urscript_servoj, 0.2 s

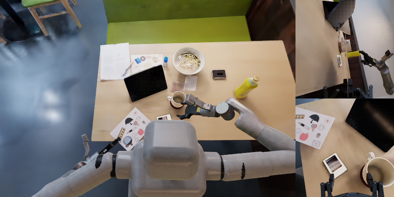R joints 42 81 -64 -130 55 25 24, 309 -108 145, 24 70 -67, 95 -32 0, 70. L joints 72 59 -1 -100 -102 3 -68, 155 246 60, 68 -73 -2, -10 -12 99, 2. Camera -23 58 1188, 36 2 -93, 1 -100 -2
servoj([0.7286, 1.4139, -1.1252, -2.2603, 0.9541, 0.4368, 0.4106]) # right
rq_move(1) # right
servoj([1.2594, 1.0384, -0.0111, -1.7505, -1.7798, 0.0469, -1.1787]) # left
rq_move(248) # left

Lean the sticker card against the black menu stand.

rq_move(0) # right
servoj([1.2295, 1.1176, -0.1194, -1.8076, -1.7315, 0.0060, -1.1137]) # left
rq_move(255) # left
